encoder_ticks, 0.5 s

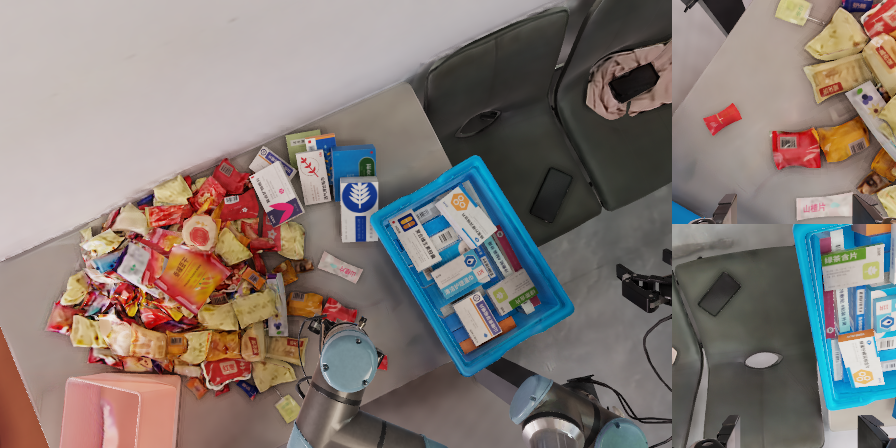R joints 46 -128 110 -94 -69 -40, 374 -349 421, 49 1 -87, -1 100 1, 80. L joints 52 -104 108 -94 -90 8, 386 169 279, 0 0 -100, 72 69 0, 78. Camera 498 158 1248, 10 -4 -99, -29 -96 1
2566,597,3302,976,1260,1588,80,2638,863,3281,974,1022,2140,78

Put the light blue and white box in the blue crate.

2566,597,3302,976,1260,1588,80,2665,843,3291,984,1022,2153,77
